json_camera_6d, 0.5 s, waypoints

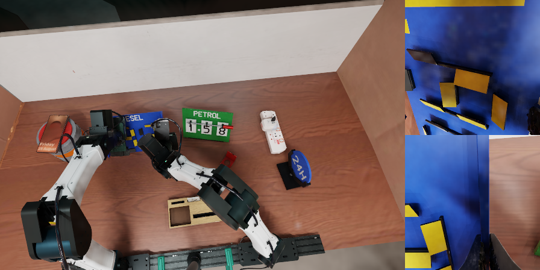R -153 -12 877, -11 -55 83, 99 -13 4, 6. L -311 2 853, -3 -12 99, -8 -99 -12, 92. Camera 878, -2 -45 -89
{"right": {"position": [-0.153, -0.012, 0.877], "rotation": [-0.084, -0.826, -0.558, 0.991, -0.129, 0.043], "gripper": 0.006}, "left": {"position": [-0.311, 0.002, 0.853], "rotation": [-0.996, 0.088, -0.021, -0.085, -0.989, -0.123], "gripper": 0.092}}

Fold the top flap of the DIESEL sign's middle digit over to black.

{"right": {"position": [-0.153, -0.012, 0.877], "rotation": [-0.077, -0.827, -0.557, 0.991, -0.124, 0.047], "gripper": 0.002}, "left": {"position": [-0.311, 0.003, 0.856], "rotation": [-0.996, 0.089, -0.024, -0.086, -0.990, -0.116], "gripper": 0.092}}
